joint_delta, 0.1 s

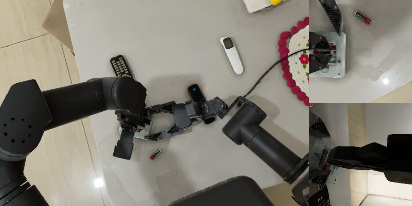R joints -1 -23 29 -89 -6 -7 57, 328 54 39, 4 96 -28, 100 -5 -1, 65. L joints -105 18 -135 -100 -26 -32 -40, 332 78 47, -5 3 -100, 48 88 0, 9. Camera 191 57 1063, 19 -5 -98, -28 -96 0

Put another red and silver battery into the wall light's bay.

R502498502499503506499499 L513504514509494492489491
